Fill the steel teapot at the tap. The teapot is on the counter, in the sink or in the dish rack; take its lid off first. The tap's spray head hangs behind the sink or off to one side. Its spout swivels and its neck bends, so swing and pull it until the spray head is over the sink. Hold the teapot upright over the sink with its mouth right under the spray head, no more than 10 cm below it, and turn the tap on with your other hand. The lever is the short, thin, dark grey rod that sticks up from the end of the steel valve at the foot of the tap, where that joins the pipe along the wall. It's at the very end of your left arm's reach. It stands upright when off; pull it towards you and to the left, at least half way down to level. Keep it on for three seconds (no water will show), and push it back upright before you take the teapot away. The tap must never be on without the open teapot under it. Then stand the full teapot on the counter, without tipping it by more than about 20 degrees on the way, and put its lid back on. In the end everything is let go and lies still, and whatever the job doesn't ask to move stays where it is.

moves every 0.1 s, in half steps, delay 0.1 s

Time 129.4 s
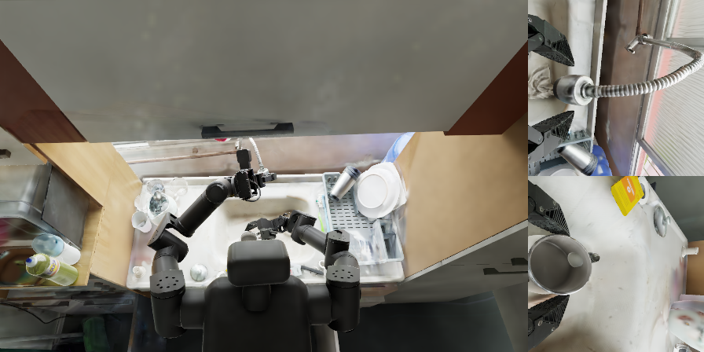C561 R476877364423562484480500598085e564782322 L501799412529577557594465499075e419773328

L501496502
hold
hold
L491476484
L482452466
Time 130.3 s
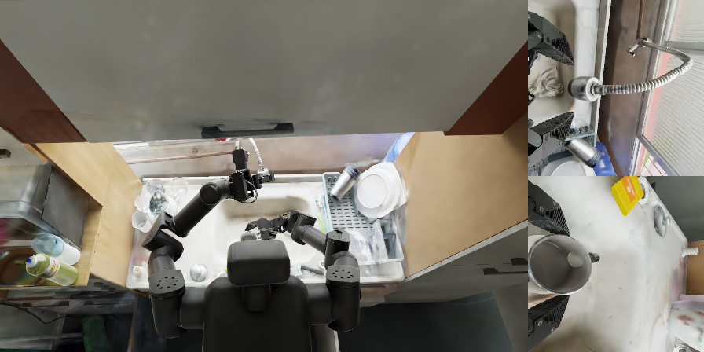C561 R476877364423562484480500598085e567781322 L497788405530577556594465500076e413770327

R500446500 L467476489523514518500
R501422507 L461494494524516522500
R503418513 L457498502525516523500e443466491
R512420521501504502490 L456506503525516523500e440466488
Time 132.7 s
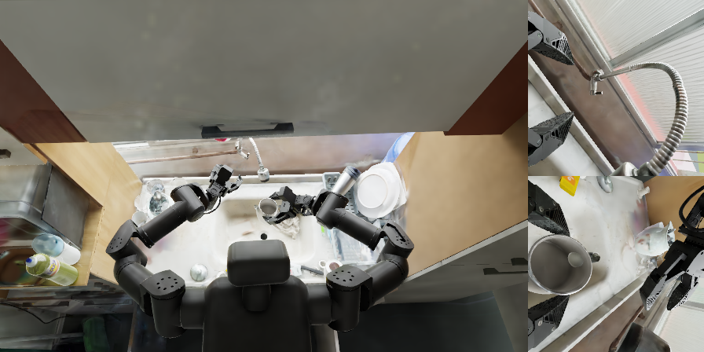C561 R499825389426563523530501595086e604758316 L465811430527552581585528455076e392763318

R493466553504506502490 L526538549
R490468550503506503490 L525536552
R489472549501506502490 L527534553
R490474547501506502490 L527532548
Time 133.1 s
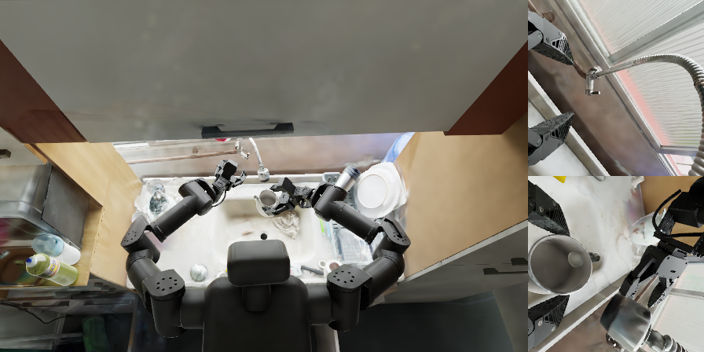C561 R498821398427563526534501594086e602758320 L471819441527552581585527454076e400766324

R490478532 L517520530
R493482526504504502490 L513518525
R495484525 L512516527
R495484525501502502490 L515516524e533512509
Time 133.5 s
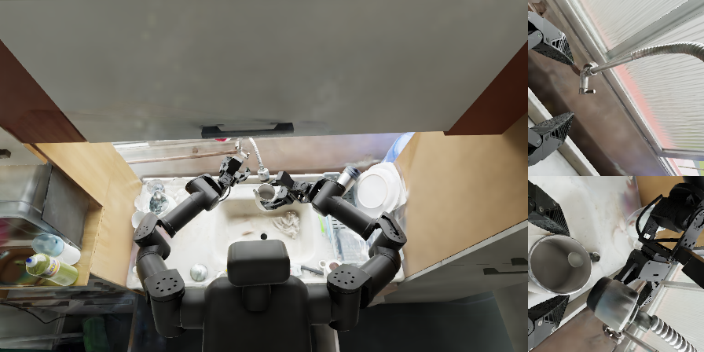C561 R497819403427562529537500593086e599758323 L474823447527552581585527455076e408767328

R495484522 L511512519e529510507
R493484519501502502490 L510514512
R496486517 L506514510
R496486514 L508508509
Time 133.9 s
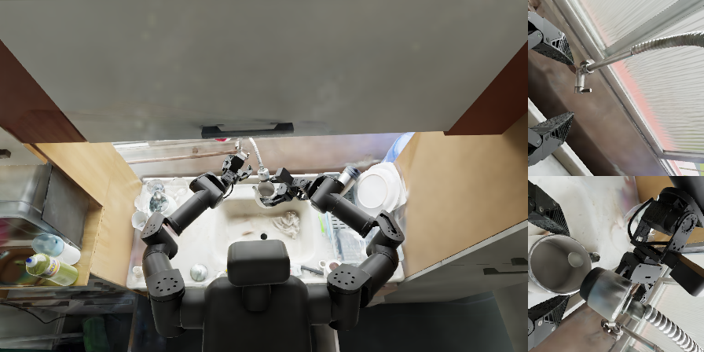C561 R496818405428562529538500593086e598758324 L476825450527552581585527455076e413768329

R496486514503502500490 L508506509
R496486514 L506506510
R495486512 L505506509
R495488512501502502490 L506504508
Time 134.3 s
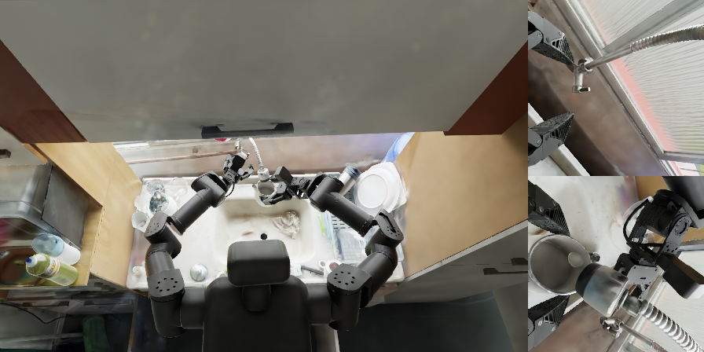C561 R496817407428563530539500592086e597758325 L477826452527552581585527455076e415768330

R498488510 L505502503
R498488507
R498490507
R498490507
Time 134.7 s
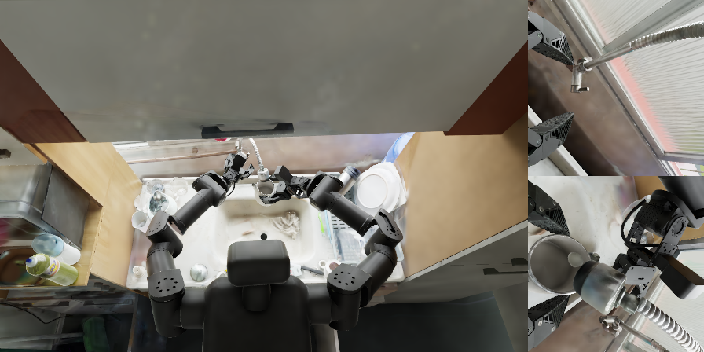C561 R496817407428563531539500592086e597757325 L477826453527552581585527455076e416768331

R498490507
R498492504
R498496501
hold
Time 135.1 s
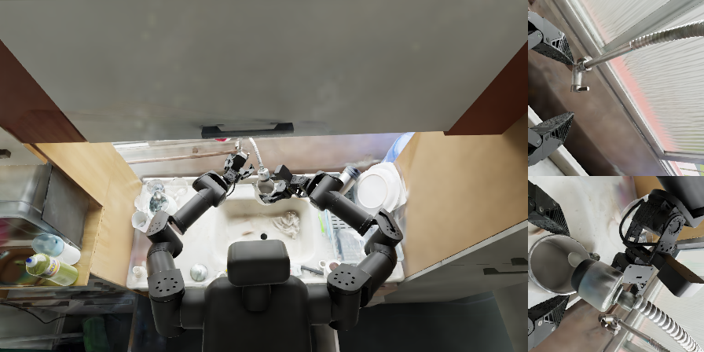C561 R496816408428562531540499592086e597757325 L477826453527552581585527454076e418768331

hold
L504510515502500499494
L509518529502500499494
L513526534500500500489
L513520534500498500489
L507514520498498501489
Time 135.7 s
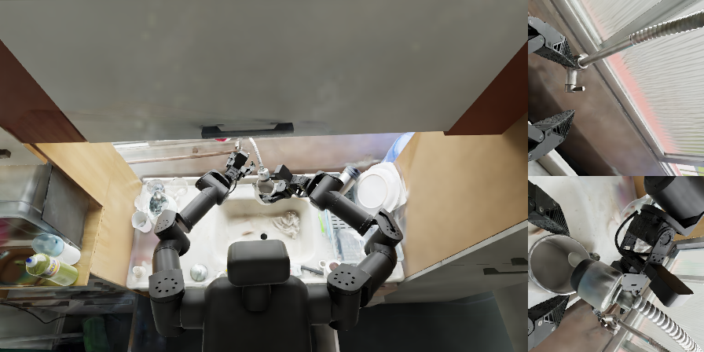C561 R496816408428562531540499592086e597757325 L480830459527551582585527455066e425767333

L506510516500500500489
L504510517500500500489
L504512515500500500489
L506506513500500500489
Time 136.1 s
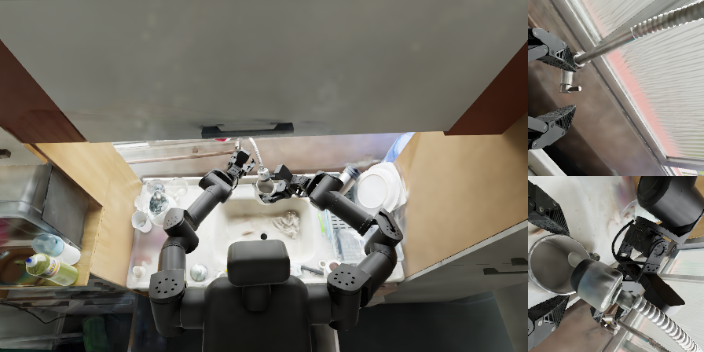C561 R496816408428562531539499592086e597757325 L481832462528551582585527454053e432766336

L502508512500498500489
L503506510500498500489
L502504506500500500489
L502502506500500500489
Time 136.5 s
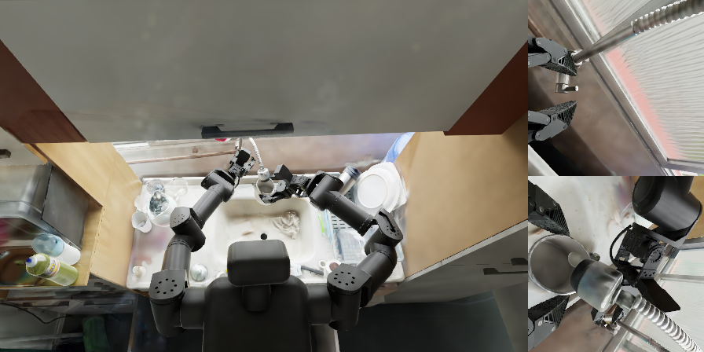C561 R496816408428562531539499592086e597757325 L481834464527551582585527455040e438765337

L501504507500500500489
L505506509500500500489
L502504506500500500491
L501502502498500501494
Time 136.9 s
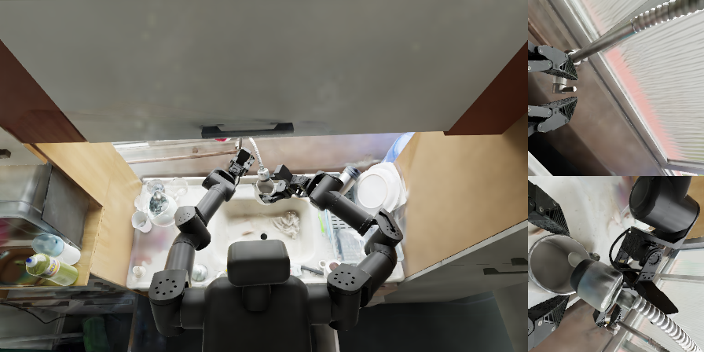C561 R496816408428562531539499592086e597757325 L482834466527551582585527455027e442763338

hold
hold
hold
L502502499500500500494
L502500499500500500494
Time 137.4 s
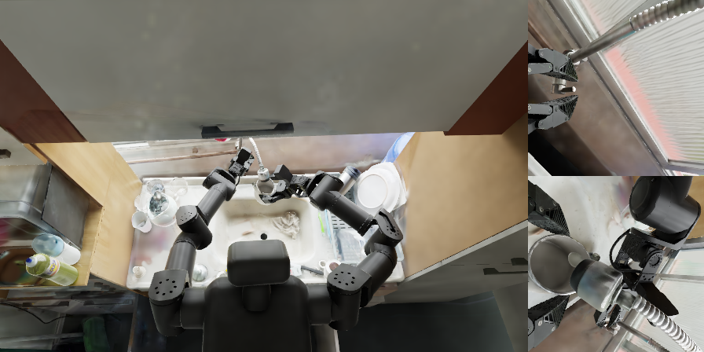C561 R496816408428562531539499592086e597757325 L482834466527551581585527455023e443763338

L502500499500500500489
L497502500500498500489
L496504501500498500491
L499502498499500498493
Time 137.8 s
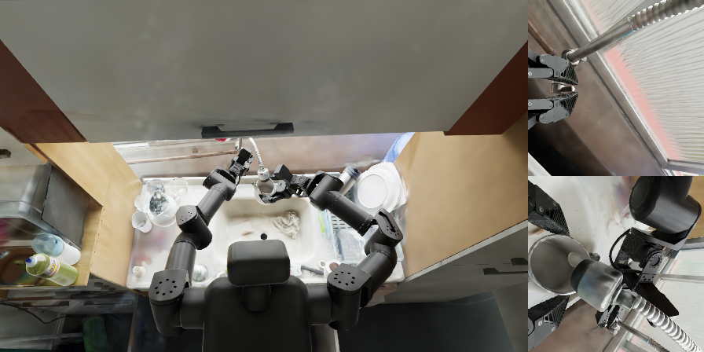C561 R496816408428562531539499592086e597757325 L482834466527551582585528455011e442763338

L500500500500500500494
L500498500500500500495
L500500500500500500495
L500500500500500500495
